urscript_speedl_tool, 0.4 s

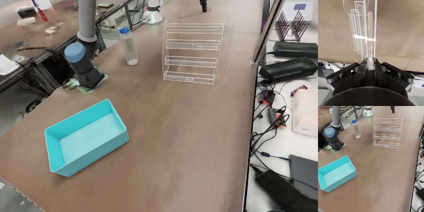R 202 299 896, 23 97 -6, 26 0 97, 17. Camera 661, -8 76 65, 99 11 0

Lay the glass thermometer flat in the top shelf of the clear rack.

speedl(in_tool([0.013, 0.002, 0.054, 0.00, 0.00, 0.00]), a=5)
rq_move(255)
